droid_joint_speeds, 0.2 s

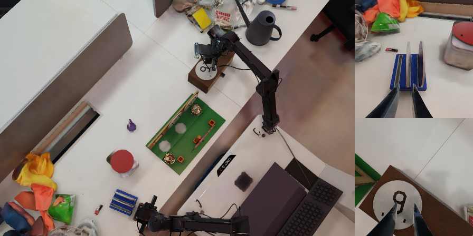R joints -8 115 116 -73 -20 -46, 455 -313 167, 29 29 -91, 65 -76 -3, 25. L joints 40 42 14 -2 18 12, 241 438 104, 81 30 -50, 33 -94 -4, 19. Camera 152 249 1498, 16 -18 -97, -76 -65 0

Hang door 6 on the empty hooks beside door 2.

[-0.07, 0.32, 0.43, -0.21, 0.04, 0.19, 0.71, 0.00, 0.00, 0.00, 0.00, 0.00, 0.00, 0.78]
